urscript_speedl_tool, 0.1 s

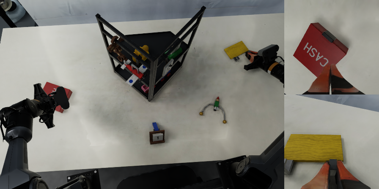R 506 860 488, -38 51 77, 90 0 44, 10. L -359 761 210, -10 94 32, 29 34 -90, 0. Camera 874, -1 95 31, 100 1 0

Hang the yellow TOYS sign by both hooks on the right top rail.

speedl(in_tool([0.012, 0.000, -0.005, 0.00, 0.00, 0.00]), a=5) # right
rq_move(255) # right
speedl(in_tool([0.027, 0.007, -0.004, 0.03, 0.02, 0.02]), a=5) # left
rq_move(255) # left
